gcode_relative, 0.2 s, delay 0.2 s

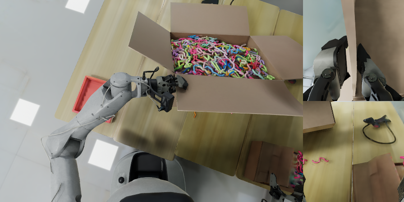R 122 -552 365, 94 -33 -9, -33 -94 -1, 121. L 479 -128 438, 9 -99 -12, -57 5 -82, 7. Camera 295 6 1123, 17 -1 -99, 1 -100 1

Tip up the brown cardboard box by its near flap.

T2 G91 G1 X16.4 Y0.8 Z11.7 A0.1 B1.7 C0.3 S0.0
